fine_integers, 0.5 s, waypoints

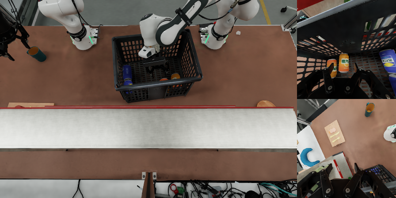R 441 -546 485, 24 -6 -97, -89 38 -24, 81. L 391 71 175, 47 22 -85, 2 -97 -24, 77. Camera 830 11 1019, -32 -1 -95, 0 100 -1
44060,-54596,48471,-16433,24642,-2767,8059,39126,7070,17513,-28145,577,-7137,7703

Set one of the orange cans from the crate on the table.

44059,-54581,48462,-16433,24641,-2764,8009,39465,10222,10947,-29229,-184,-4237,7693
